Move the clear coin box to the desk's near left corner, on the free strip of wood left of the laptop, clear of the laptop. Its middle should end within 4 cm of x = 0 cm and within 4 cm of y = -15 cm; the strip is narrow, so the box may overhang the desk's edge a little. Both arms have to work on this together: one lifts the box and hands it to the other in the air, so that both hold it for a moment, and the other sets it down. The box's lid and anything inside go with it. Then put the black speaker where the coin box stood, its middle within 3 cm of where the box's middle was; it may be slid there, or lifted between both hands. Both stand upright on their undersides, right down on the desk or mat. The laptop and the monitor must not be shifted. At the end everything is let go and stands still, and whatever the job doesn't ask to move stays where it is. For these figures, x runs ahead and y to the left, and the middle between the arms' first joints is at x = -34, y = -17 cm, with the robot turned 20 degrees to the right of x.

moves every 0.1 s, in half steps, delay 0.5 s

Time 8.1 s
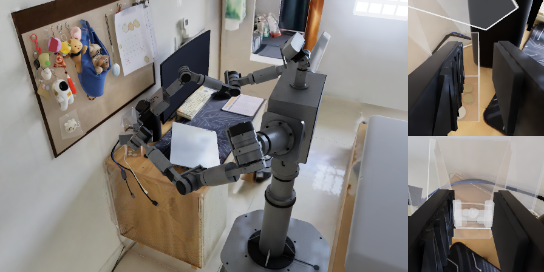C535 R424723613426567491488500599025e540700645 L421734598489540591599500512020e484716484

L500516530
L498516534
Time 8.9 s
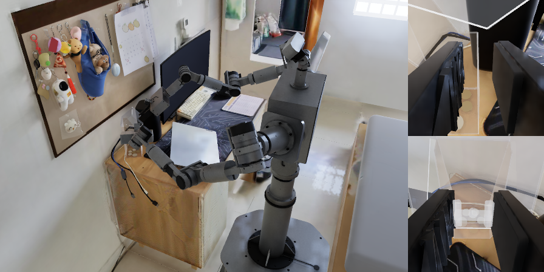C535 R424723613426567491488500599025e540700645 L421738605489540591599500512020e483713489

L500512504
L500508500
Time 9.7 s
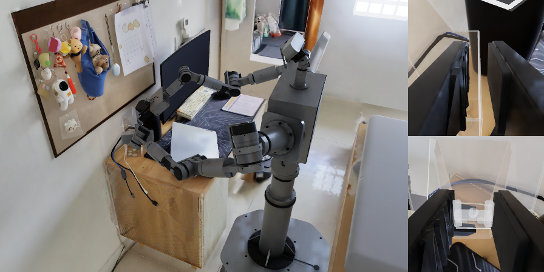C535 R424723613426567491488500599025e540700645 L420743612488539591599501512013e481708494

hold
hold
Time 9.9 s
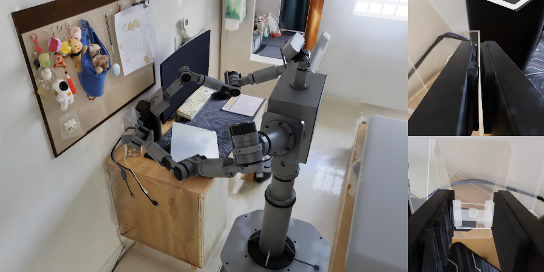C535 R424723613426567491487500599025e540700645 L420742612488539592599501513003e481708494

hold
hold
R500498500500500500514
R502500500500500500512
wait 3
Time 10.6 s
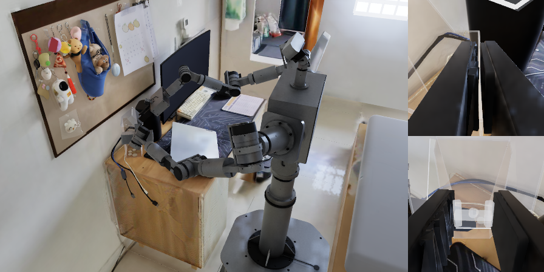C535 R424723613426567491487500599025e540700645 L420742612488538592599500513003e481708494

hold
hold
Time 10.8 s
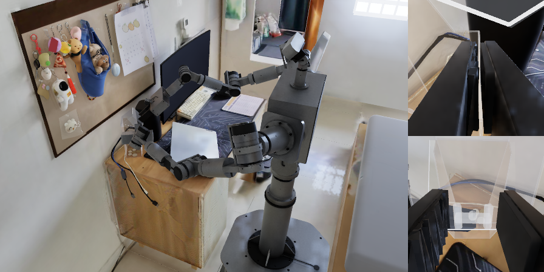C535 R424723613426567491487500599036e540700645 L420743612488538592599500513003e481708494

hold
R508490500 L500490500
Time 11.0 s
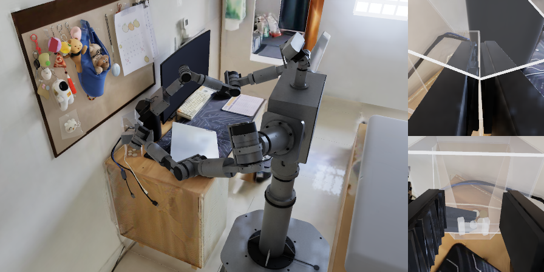C535 R424722613426566491487500599038e540700645 L420743612488538592599500513003e481708494

R516482502 L500482500
R532468502 L502468498
R546458504500500502500 L504454496
R542472498498496512500e534546500 L516460488500496502498
R536490494496494520500e550562498 L524472478500492502498
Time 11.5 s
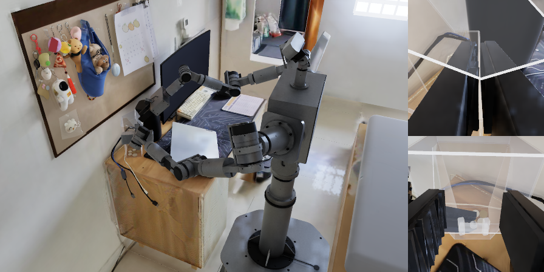C535 R424722612426566490487500599038e540700645 L420743612488539591599500512003e481708494

R542510486494490526495 L542482466500490502498e526548444
R546514482494488532495 L554484458500488500498e534552436
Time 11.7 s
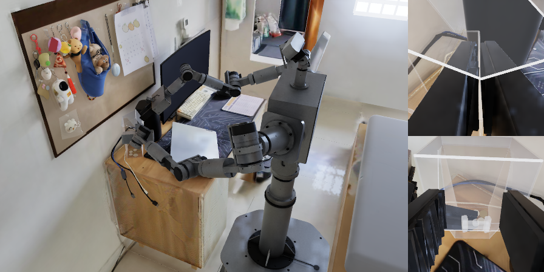C535 R427719612426567490487500599038e541701645 L421742611489540591599499512003e481709493

R552524482494488532500 L560484454500490502498
R550522480494486534500 L558482452500488502498
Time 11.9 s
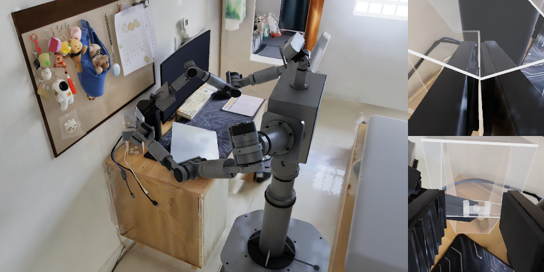C535 R431715613424565490486500599038e543704646 L422737611489540591599499513003e482710492

R544524484492488532495 L554484456500488502498
R540528488490490532495 L548484464500490502498e532526460
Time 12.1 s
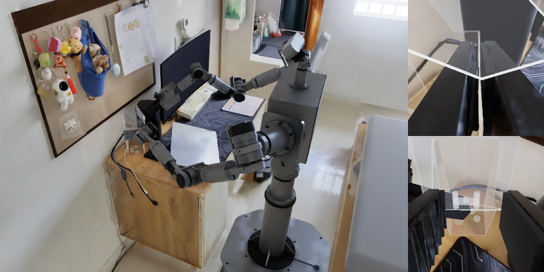C535 R435713612419557486484500599036e549711647 L425734608485540591599499517003e484714487

R526530496492494530500 L532490476500494500498e508512462
R514534506492496528500 L520494484500496502498
